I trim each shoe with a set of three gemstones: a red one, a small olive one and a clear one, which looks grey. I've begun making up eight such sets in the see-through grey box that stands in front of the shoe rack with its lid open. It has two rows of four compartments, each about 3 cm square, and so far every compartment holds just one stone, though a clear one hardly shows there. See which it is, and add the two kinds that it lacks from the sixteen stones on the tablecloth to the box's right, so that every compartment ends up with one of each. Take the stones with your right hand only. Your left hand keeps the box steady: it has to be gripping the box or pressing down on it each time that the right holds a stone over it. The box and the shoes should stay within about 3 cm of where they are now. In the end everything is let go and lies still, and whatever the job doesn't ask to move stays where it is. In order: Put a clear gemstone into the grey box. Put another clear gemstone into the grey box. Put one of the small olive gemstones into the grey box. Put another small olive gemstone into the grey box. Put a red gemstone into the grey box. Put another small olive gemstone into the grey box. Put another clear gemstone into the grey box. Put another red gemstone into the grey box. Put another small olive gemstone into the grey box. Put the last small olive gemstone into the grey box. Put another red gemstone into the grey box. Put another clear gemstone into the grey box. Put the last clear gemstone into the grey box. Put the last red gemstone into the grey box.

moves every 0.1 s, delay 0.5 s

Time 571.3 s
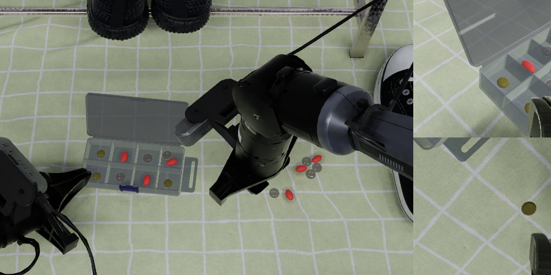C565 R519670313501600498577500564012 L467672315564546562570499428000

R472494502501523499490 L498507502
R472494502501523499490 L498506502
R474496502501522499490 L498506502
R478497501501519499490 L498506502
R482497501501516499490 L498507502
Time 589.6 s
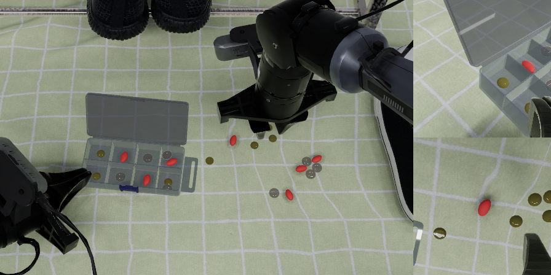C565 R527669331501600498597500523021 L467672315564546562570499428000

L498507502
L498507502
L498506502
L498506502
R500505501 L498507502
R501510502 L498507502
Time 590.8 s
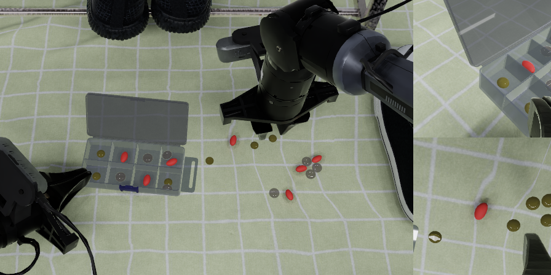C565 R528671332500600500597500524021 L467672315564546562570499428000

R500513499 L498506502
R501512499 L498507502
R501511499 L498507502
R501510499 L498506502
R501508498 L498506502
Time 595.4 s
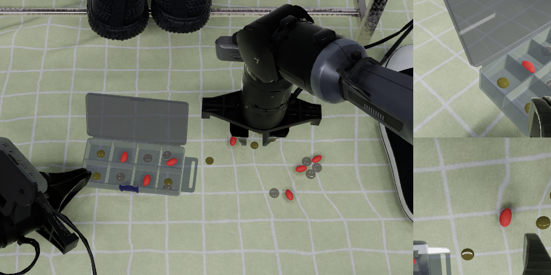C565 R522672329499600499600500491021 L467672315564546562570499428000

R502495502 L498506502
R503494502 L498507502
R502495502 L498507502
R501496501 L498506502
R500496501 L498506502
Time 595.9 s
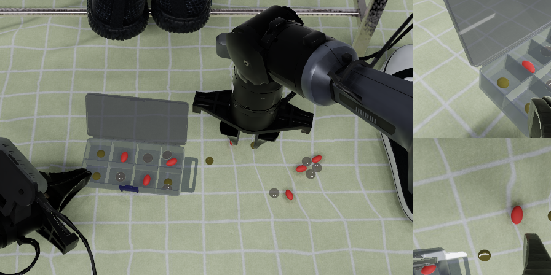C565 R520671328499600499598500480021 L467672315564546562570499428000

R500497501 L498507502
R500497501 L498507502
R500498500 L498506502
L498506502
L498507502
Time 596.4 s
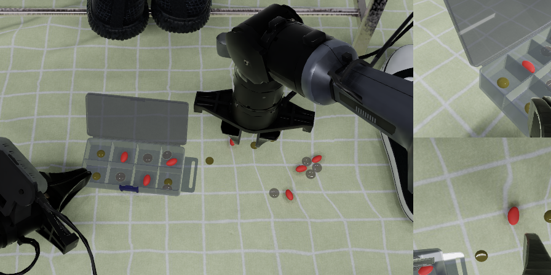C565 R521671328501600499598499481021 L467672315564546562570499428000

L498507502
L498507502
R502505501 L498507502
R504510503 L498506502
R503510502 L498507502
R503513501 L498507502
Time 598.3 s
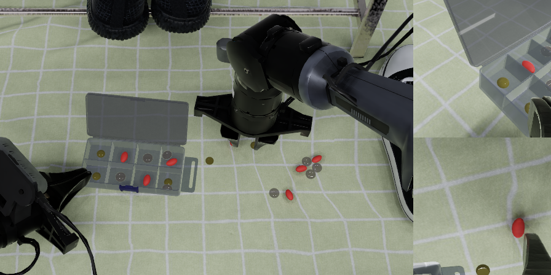C565 R521675329500600501598500481021 L467672315564546562570499428000

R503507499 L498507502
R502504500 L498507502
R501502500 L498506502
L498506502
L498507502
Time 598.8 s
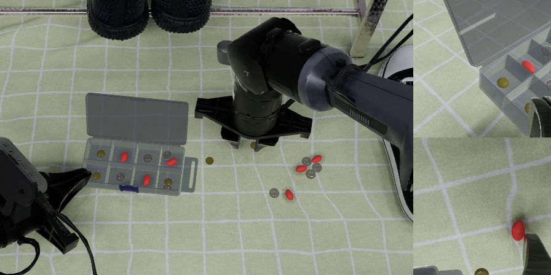C565 R521677329500600500598500481021 L467672315564546562570499428000

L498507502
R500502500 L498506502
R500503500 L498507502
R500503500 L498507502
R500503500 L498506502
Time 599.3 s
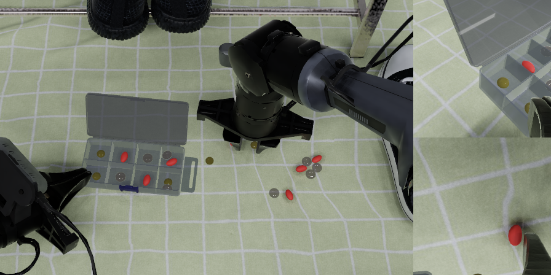C565 R522677329500600500598500481021 L467672315564546562570499428000

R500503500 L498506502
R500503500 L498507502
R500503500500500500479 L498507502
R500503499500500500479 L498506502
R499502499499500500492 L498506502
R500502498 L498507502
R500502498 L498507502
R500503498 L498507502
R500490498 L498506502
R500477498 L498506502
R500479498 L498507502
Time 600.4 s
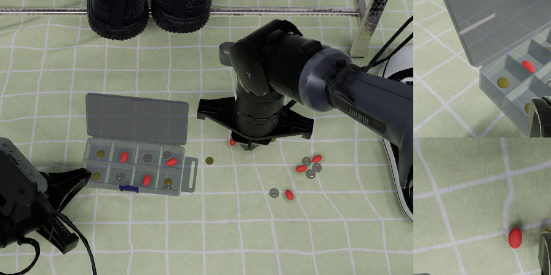C565 R522677329500600501598500481000 L467672315564546562570499428000

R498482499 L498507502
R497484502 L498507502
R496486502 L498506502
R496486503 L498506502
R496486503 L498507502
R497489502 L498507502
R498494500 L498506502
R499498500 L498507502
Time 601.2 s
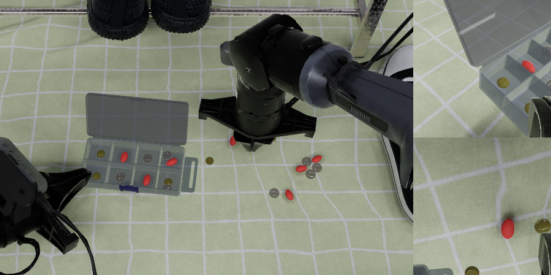C565 R523676328502600498598498481000 L467672315564546562570499428000

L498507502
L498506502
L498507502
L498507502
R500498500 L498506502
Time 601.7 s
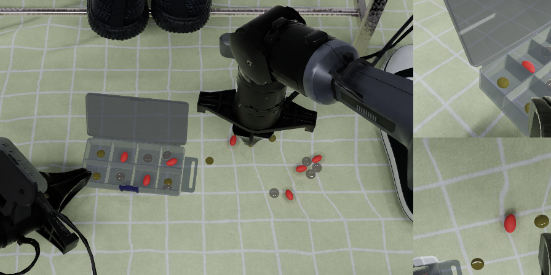C565 R522672329500600499598499481000 L467672315564546562570499428000

R500496500 L498506502
R489497493500494500519 L498507502
R479498489500489499519 L498507502
R475500486500487499512 L498507502
R480501488500490499500 L498507502
R485504490499491499500 L498506502
R487505492499492499500 L498506502
R488505493499492498500 L498507502
R489505493499493498500 L498507502
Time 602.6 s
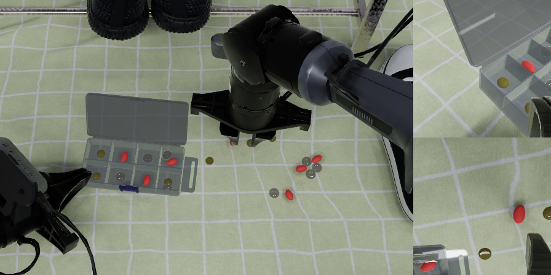C565 R517670327500600500599500489018 L467672315564546562570499428000

R490505492498494498500 L498506502
R492505493499494499500 L498506502
R492505494499495499500 L498507502
R492505494499495499500 L498507502
R493505495499496499500 L498506502
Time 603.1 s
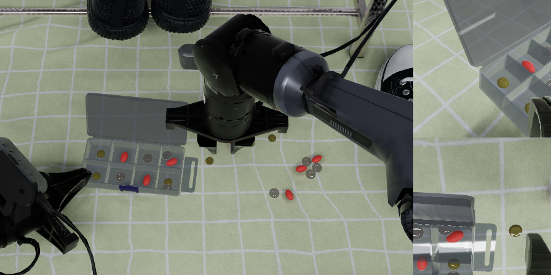C565 R511670324500600500600500499018 L467672315564546562570499428000

R496505496499497499500 L498506502
R498506497 L498507502
R499506497 L498507502
R499505497 L498506502
R499505498 L498506502
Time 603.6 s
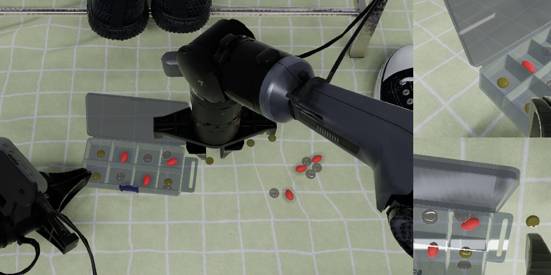C565 R508670323500600499600500506018 L467672315564546562570499428000

R499504498 L498507502
R499503499 L498507502
L498506502
L498506502
L498507502
L498507502
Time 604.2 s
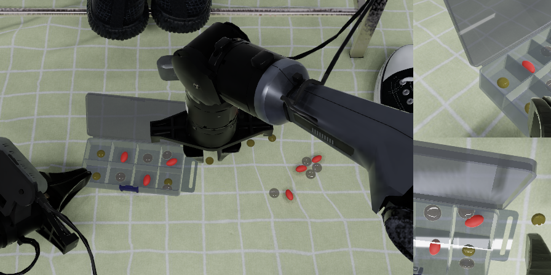C565 R508671322501600499600499507018 L467672315564546562570499428000

R500502500500500500507 L498506502
R500505500500500500507 L498506502
R500507500500500500494 L498507502
R500509500500500500491 L498507502
R500511500500500500495 L498506502
R501513499 L498507502
R502513499 L498507502
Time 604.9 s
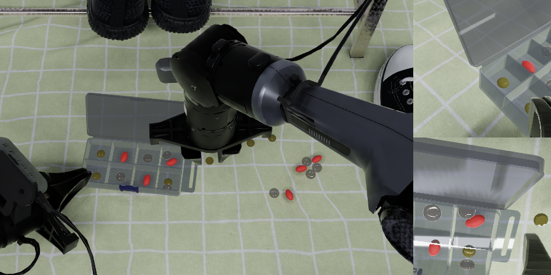C565 R508672322502600498600499507024 L467672315564546562570499428000

R502511498 L498506502
R502510499 L498507502
R502510499 L498507502
R501510499 L498506502
R502509499 L498506502
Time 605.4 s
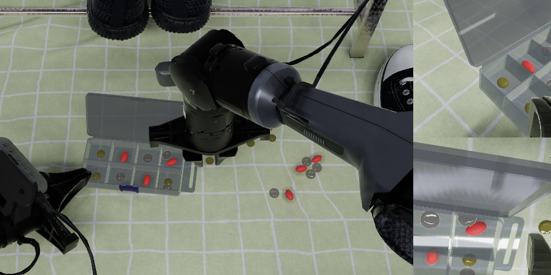C565 R507675322502600498600498507016 L467672315564546562570499428000

R502508498 L498507502
R502507498 L498507502
R502505498 L498506502
R502504498 L498506502
R502504498 L498506502
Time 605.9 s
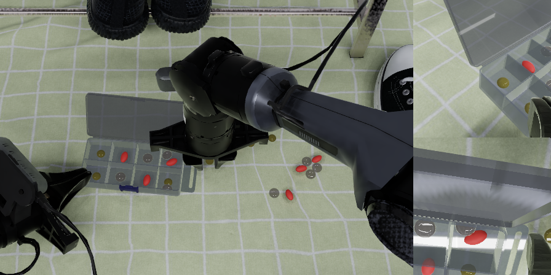C565 R507678322502600498600499507016 L467672315564546562570499428000

R502504498 L498507502
R502503498 L498507502
R502502499 L498506502
R502503499 L498506502
R501502499 L498507502
R501502499 L498507502
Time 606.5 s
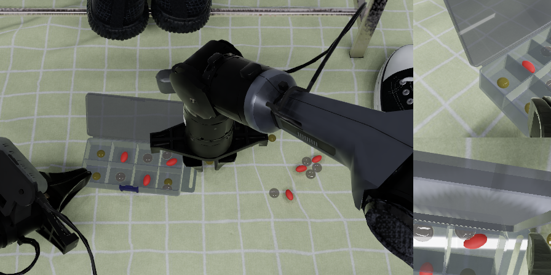C565 R508679322502600498600499507016 L467672315564546562570499428000

R501502499 L498506502
R502502499 L498506502
R501502499 L498507502
R501502499499500499484 L498506502
R501502499499500499484 L498506502
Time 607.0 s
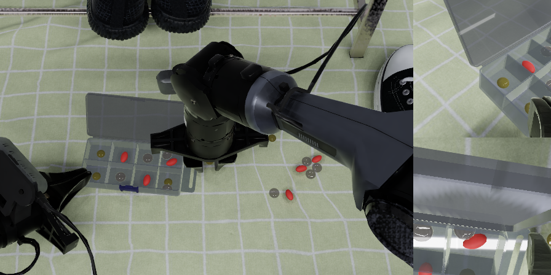C565 R507679322501600499600499507016 L467672315564546562570499428000

R502501499499500499491 L498507502
R501501499499500499491 L498507502
R501501499500500499491 L498506502
R501489500 L498506502
R501477500 L498507502
R491466500501505500491 L498507502
R478455504503511502491 L498506502
R469462507505512503491 L498506502
R471476506505511503491 L498507502
R476489504504509502491 L498507502
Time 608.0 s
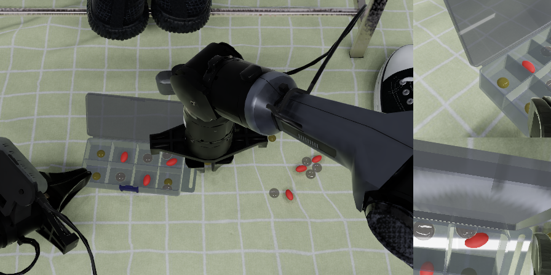C565 R508678321503600497600498508009 L467672315564546562570499428000

R481495504503507501491 L498506502
R484493505503506501491 L498506502
R487491505503504502491 L498507502
R491493505503503502491 L498507502
R494495505503501502491 L498506502
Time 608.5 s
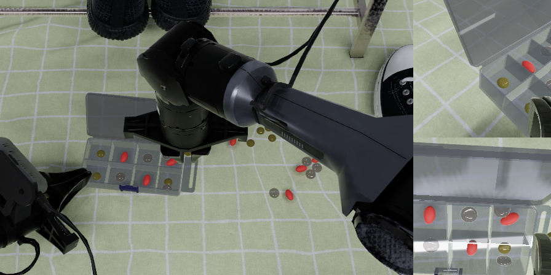C565 R499670321502600499600498495009 L467672315564546562570499428000

R495497506503501502491 L498507502
R495498506503500502491 L498506502
R496497506503500502491 L498506502
R496495506503500502491 L498507502
R496494505503500502491 L498507502
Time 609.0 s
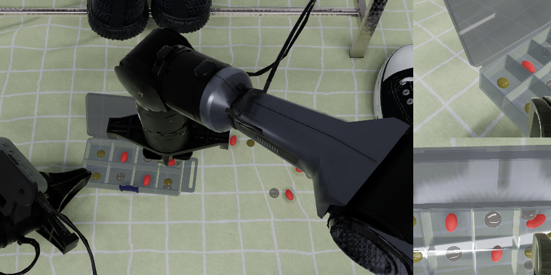C565 R496672321503600499599497490009 L467672315564546562570499428000

R497493505503500502491 L498507502
R497492505503500502491 L498506502
R497492504503500502491 L498506502
R497492504503500502491 L498507502
R497493504503501502491 L498507502
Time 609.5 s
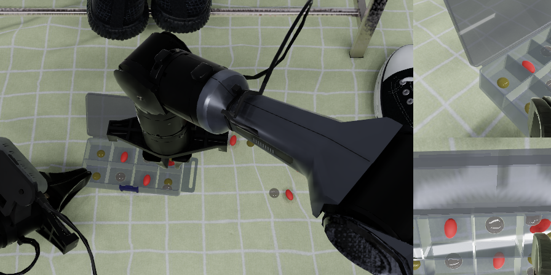C565 R495674321503600499599497490009 L467672315564546562570499428000

R498493503 L498506502
R498494502 L498507502
R499496501 L498507502
L498506502
L498506502
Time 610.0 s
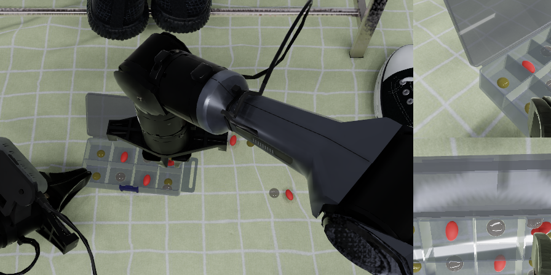C565 R495674322502600500599498490009 L467672315564546562570499428000

L498507502
L498507502
R500503500 L498506502
R500506500 L498506502
R500505500 L498507502
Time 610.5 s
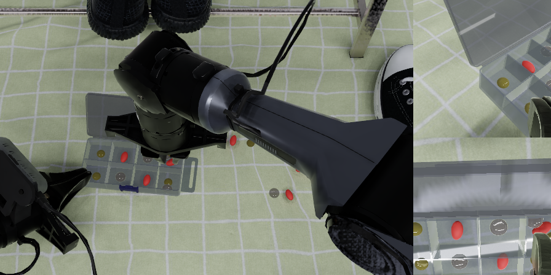C565 R495673322501600502599499489009 L467672315564546562570499428000

R500504499 L498507502
R501503499499500499514 L498506502
R501503499499500499506 L498506502
R501503499 L498506502
R501503499 L498507502
R501503500 L498507502
R501502500 L498507502
R500502500 L498506502
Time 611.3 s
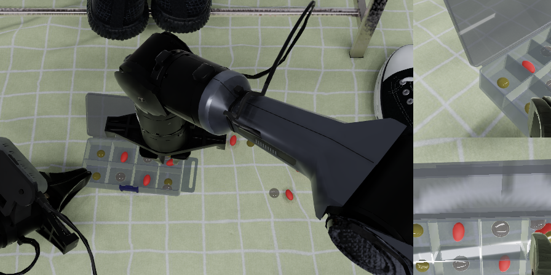C565 R495673322501600502599499489018 L467672315564546562570499428000

R499492500 L498506502
R499481500 L498506502
R509478501500494500500 L498507502
R519479502500489500500 L498507502
R530483504499486501509 L498506502
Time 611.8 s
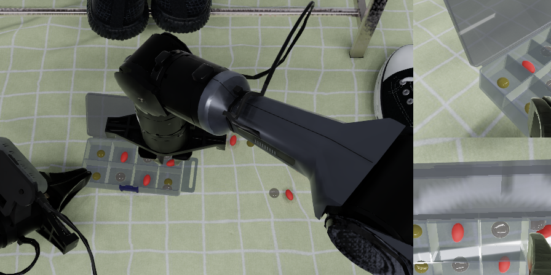C565 R495674322501600502599499489015 L467672315564546562570499428000

R541489507499487500509 L498506502
R538494507499489500505 L498507502
R536497508499489501500 L498507502
R536499509500488502500 L498506502
R533500508500490502500 L498506502
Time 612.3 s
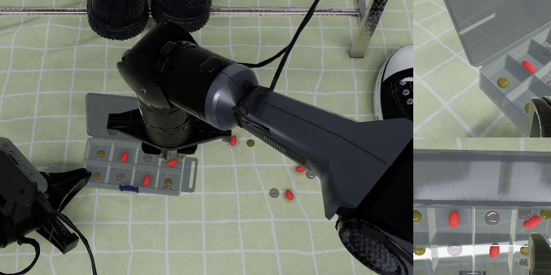C565 R499668322502600501600498498019 L467672315564546562570499428000

R534503510500490502500 L498507502
R535504512500489501500 L498507502
R532504511500489501500 L498506502
R527507511500488502500 L498506502
R521509511500487502500 L498507502
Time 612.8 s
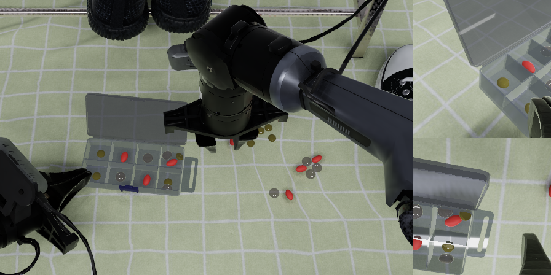C565 R516668325503600499599497513024 L467672315564546562570499428000

R514507509500490502500 L498507502
R506509505500494502500 L498506502
R502513501 L498506502
R501512499 L498507502
R501512499 L498507502
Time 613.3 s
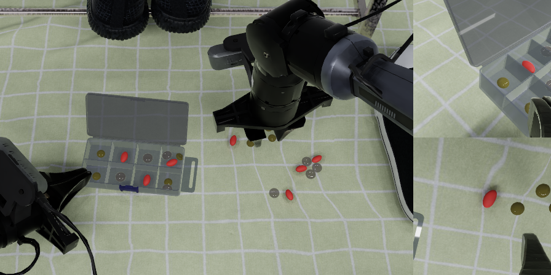C565 R528671330503600497596498529024 L467672315564546562570499428000

R500511500 L498506502
R500510500 L498506502
R501510500 L498507502
R501511500 L498507502
R501509500 L498506502
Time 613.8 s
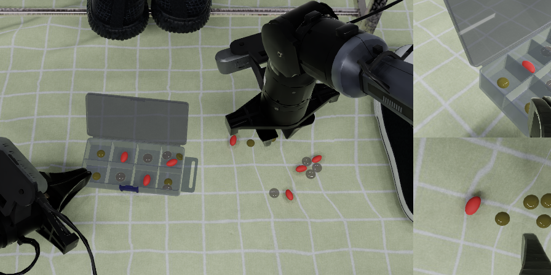C565 R530674331502600498594499534024 L467672315564546562570499428000

R501508499 L498506502
R501507499 L498507502
R501505499 L498507502
R501504499 L498506502
R500503499 L498506502
